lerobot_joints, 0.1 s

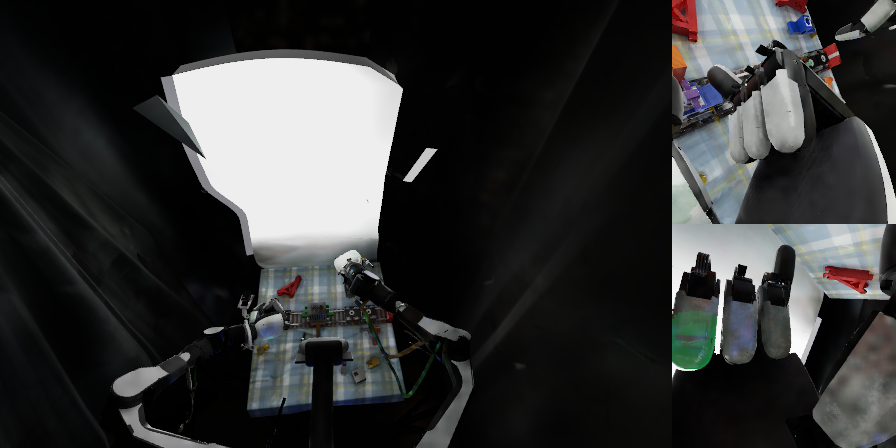R joints -6 -82 85 -43 -31 -24, 560 -75 120, -16 47 -87, -98 -19 8, 69, tips 51 125 67, 59 31 75, 27 85 -6, 44 78 -15, 57 75 -29. L joints 42 -50 65 60 -42 92, 490 195 116, 60 7 -80, 0 -100 -9, 22, tips 38 -96 71, 42 -52 77, 19 -77 4, 34 -75 -9, 48 -74 -22. Camera -47 -45 1183, 64 0 -77, -3 -100 -3
{"right_j1.pos": -5.6, "right_j2.pos": -82.3, "right_j3.pos": 85.4, "right_j4.pos": -42.5, "right_j5.pos": -31.4, "right_j6.pos": -24.1, "right_grip.pos": 73, "right_thumb_x.pos": 50.6, "right_thumb_y.pos": 124.6, "right_thumb_z.pos": 67.3, "right_index_x.pos": 59.3, "right_index_y.pos": 31.0, "right_index_z.pos": 75.0, "right_middle_x.pos": 27.3, "right_middle_y.pos": 84.9, "right_middle_z.pos": -6.0, "right_ring_x.pos": 44.1, "right_ring_y.pos": 78.3, "right_ring_z.pos": -15.1, "right_little_x.pos": 57.3, "right_little_y.pos": 75.4, "right_little_z.pos": -29.1, "left_j1.pos": 42.4, "left_j2.pos": -49.9, "left_j3.pos": 64.6, "left_j4.pos": 59.9, "left_j5.pos": -42.3, "left_j6.pos": 92.5, "left_grip.pos": 23, "left_thumb_x.pos": 38.1, "left_thumb_y.pos": -96.3, "left_thumb_z.pos": 71.2, "left_index_x.pos": 41.6, "left_index_y.pos": -51.7, "left_index_z.pos": 76.7, "left_middle_x.pos": 19.3, "left_middle_y.pos": -76.6, "left_middle_z.pos": 3.7, "left_ring_x.pos": 34.3, "left_ring_y.pos": -75.4, "left_ring_z.pos": -8.7, "left_little_x.pos": 48.1, "left_little_y.pos": -74.3, "left_little_z.pos": -22.3}

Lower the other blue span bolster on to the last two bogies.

{"right_j1.pos": -9.4, "right_j2.pos": -78.0, "right_j3.pos": 84.0, "right_j4.pos": -52.5, "right_j5.pos": -29.4, "right_j6.pos": -13.1, "right_grip.pos": 68, "right_thumb_x.pos": 50.6, "right_thumb_y.pos": 124.6, "right_thumb_z.pos": 67.3, "right_index_x.pos": 59.3, "right_index_y.pos": 31.0, "right_index_z.pos": 75.0, "right_middle_x.pos": 27.3, "right_middle_y.pos": 84.9, "right_middle_z.pos": -6.0, "right_ring_x.pos": 44.1, "right_ring_y.pos": 78.3, "right_ring_z.pos": -15.1, "right_little_x.pos": 57.2, "right_little_y.pos": 75.4, "right_little_z.pos": -29.1, "left_j1.pos": 42.3, "left_j2.pos": -49.9, "left_j3.pos": 64.5, "left_j4.pos": 59.9, "left_j5.pos": -42.3, "left_j6.pos": 92.5, "left_grip.pos": 29, "left_thumb_x.pos": 38.1, "left_thumb_y.pos": -95.6, "left_thumb_z.pos": 71.0, "left_index_x.pos": 41.6, "left_index_y.pos": -52.2, "left_index_z.pos": 76.6, "left_middle_x.pos": 19.3, "left_middle_y.pos": -76.6, "left_middle_z.pos": 3.7, "left_ring_x.pos": 34.3, "left_ring_y.pos": -75.4, "left_ring_z.pos": -8.7, "left_little_x.pos": 48.1, "left_little_y.pos": -74.3, "left_little_z.pos": -22.3}
